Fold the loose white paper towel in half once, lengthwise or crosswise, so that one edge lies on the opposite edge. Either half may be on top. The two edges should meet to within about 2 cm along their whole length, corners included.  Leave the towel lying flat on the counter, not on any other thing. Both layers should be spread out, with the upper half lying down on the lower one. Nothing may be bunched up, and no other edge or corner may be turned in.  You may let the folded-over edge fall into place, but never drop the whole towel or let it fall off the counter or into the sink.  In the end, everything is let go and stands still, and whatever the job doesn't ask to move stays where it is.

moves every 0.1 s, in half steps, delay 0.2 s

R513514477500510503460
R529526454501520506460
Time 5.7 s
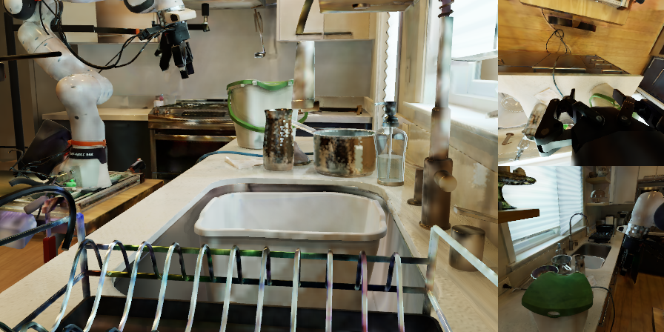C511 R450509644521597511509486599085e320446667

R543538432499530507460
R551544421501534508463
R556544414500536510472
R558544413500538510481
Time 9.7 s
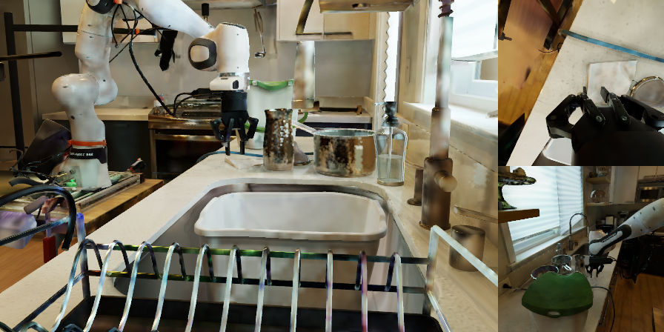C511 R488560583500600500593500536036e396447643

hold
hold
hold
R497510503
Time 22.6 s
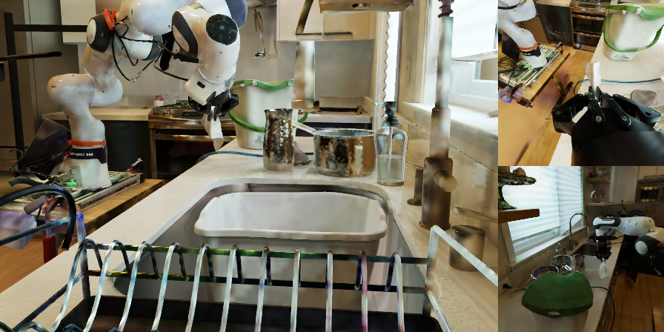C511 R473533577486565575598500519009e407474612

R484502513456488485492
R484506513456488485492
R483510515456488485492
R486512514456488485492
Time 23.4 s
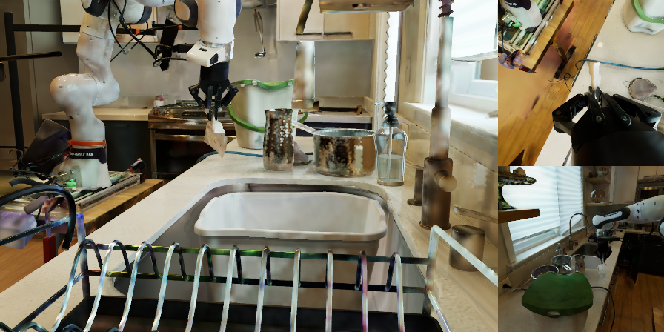C511 R473535576491594533596499530009e395449636

R494510511468494489492
R495508509470496489492
R499508504469496490492
R503510500469496490492
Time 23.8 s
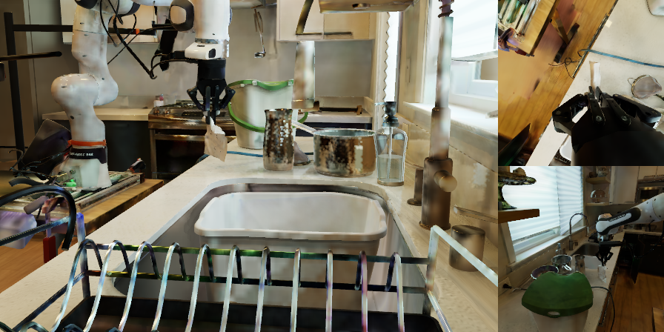C511 R472538578495599514594499535009e386442644

R505504504478498492492
R506496505487500494492
R507490501493500497492
R511488496494502498492
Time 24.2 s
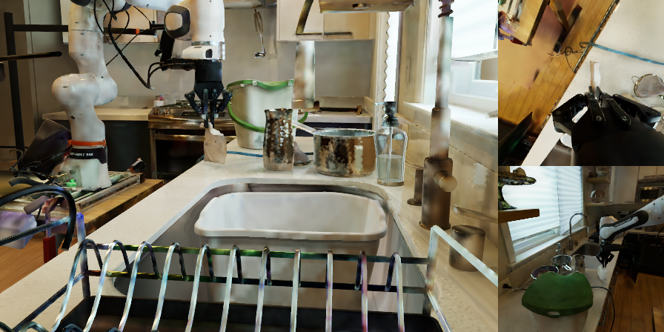C511 R471540578499600503593500537009e381440647

R514488496
R515490494
R514492496
R509494495
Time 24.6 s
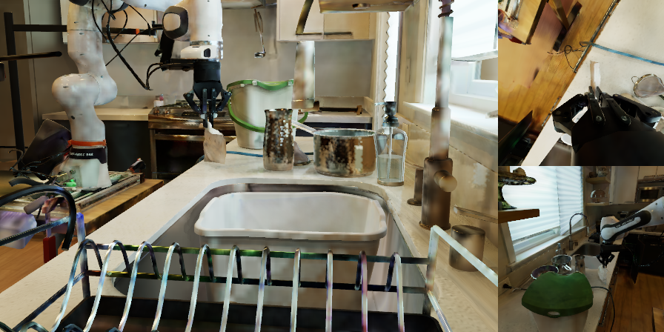C511 R471540578500600501593500537009e379439648

R505494494
R503494493
R502496494
R501498496
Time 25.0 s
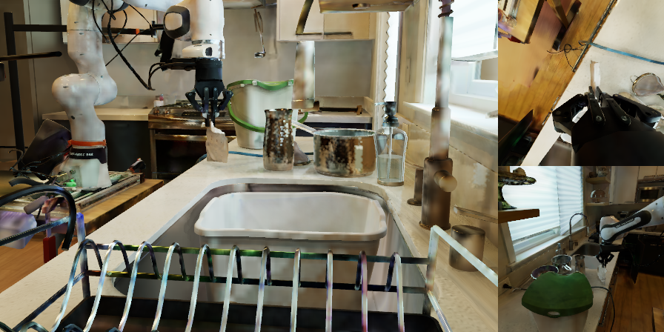C511 R472539578500600500593500536009e379439648

hold
hold
hold
hold
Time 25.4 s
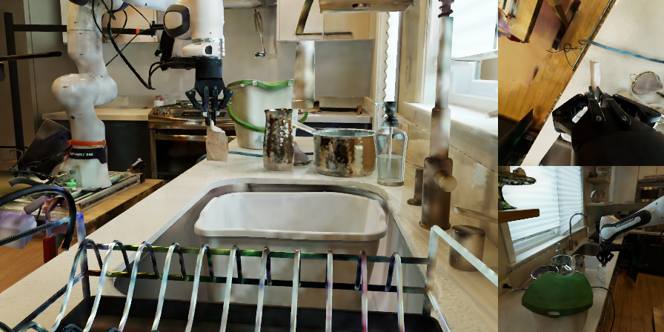C511 R472539577501600499593500536009e379439648

hold
hold
hold
hold
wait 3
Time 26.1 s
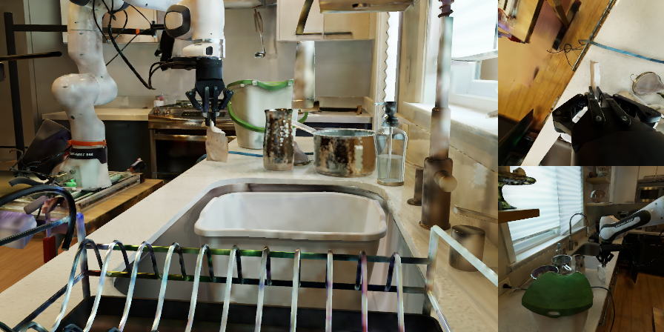C511 R472539577500600500593500536009e380440648

hold
R521510509
R540522517
R561530523
R574536526
R583538528
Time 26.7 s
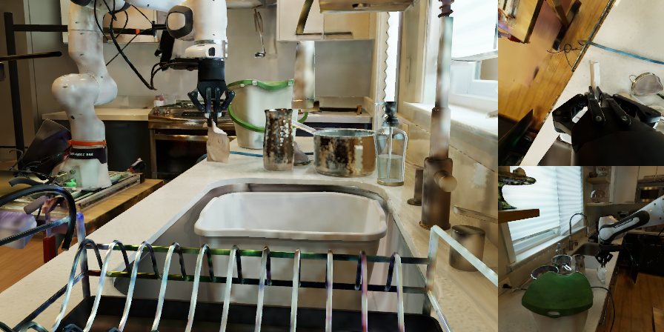C511 R475540579499600500593501537009e382440648

R587536526
R587534526
R585532525
R576532520501502493492
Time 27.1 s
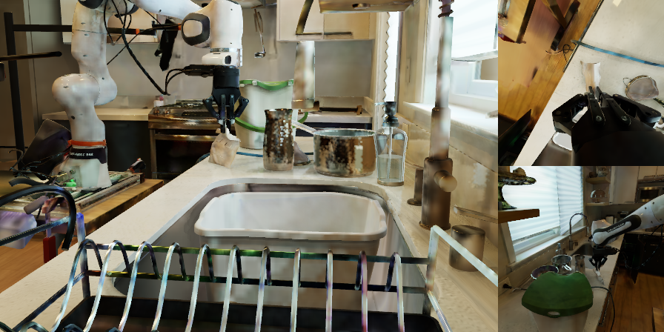C511 R485546584497600500593503537009e389443646

R569530517501502493492
R541526507501502496492
R516522500501502496492
R490520490501504493492
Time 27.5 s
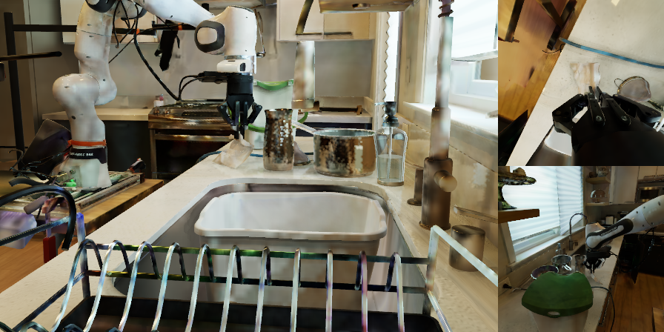C511 R493550586497600500593503538009e395446645

R473518486501504493492
R464528484501502493492
R460536489501502493492
R468532495501500493492
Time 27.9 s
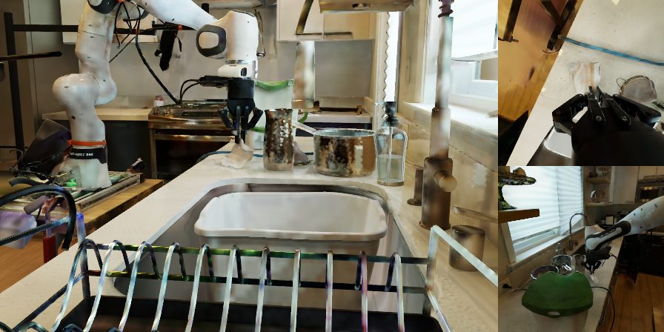C511 R491553584496600500593504536009e396447644

R477530502501498493492
R485526506502498491492
R489524507502498491492
R491524505502498491492
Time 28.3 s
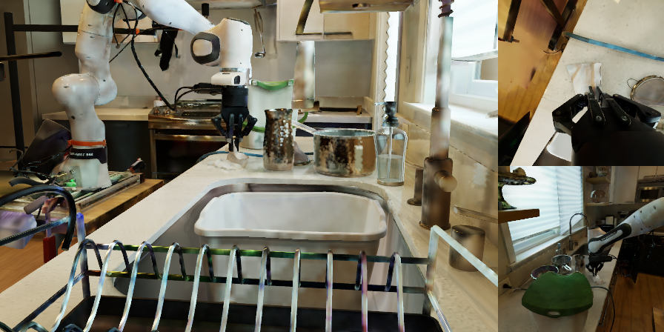C511 R487558582496600499593504536009e396447644

R492522504501498493492
R493522502501498493492
R496524502501498493492
R496520502501498493492
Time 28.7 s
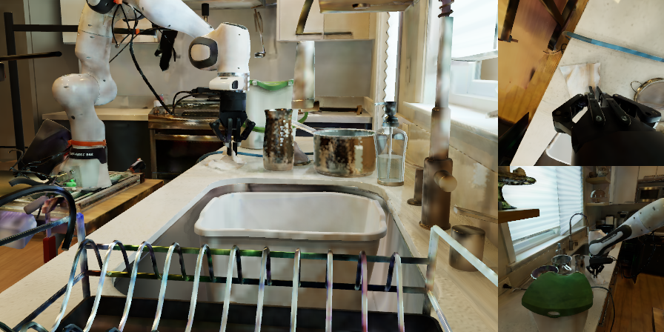C511 R486561583496600500593504536009e396447643

R497516500501500493492
R499510502501500493492
R499508502501500493492
R497508503501500493492
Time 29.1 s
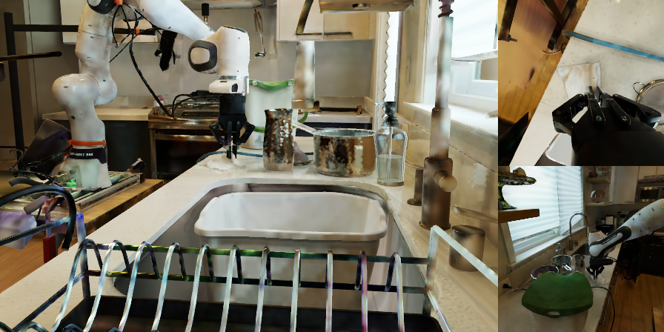C511 R486562583496600499593504536009e396447643

R497508503501500493492
R495508503
R493504505
R493504505
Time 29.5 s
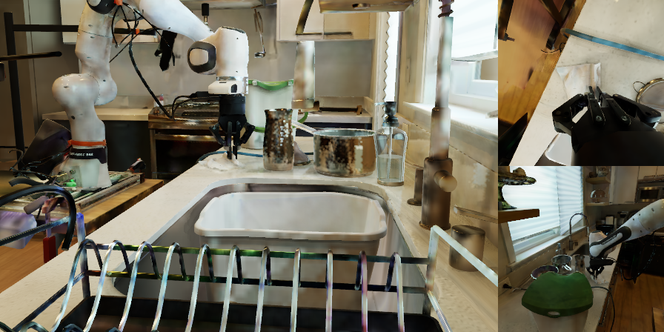C511 R486563582499600500593501536009e396447643

R495502506
R495502506
R496502505
R497502503
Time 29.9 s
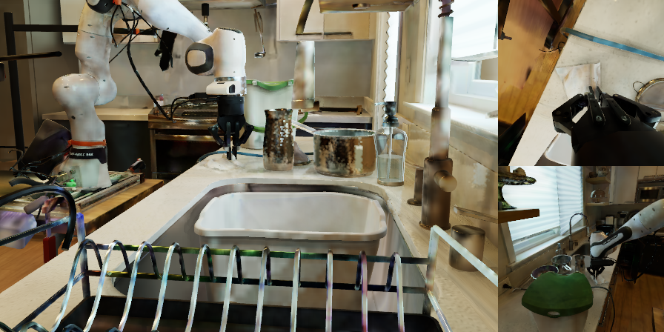C511 R486563583500600499593500536009e396446644

hold
hold
hold
hold
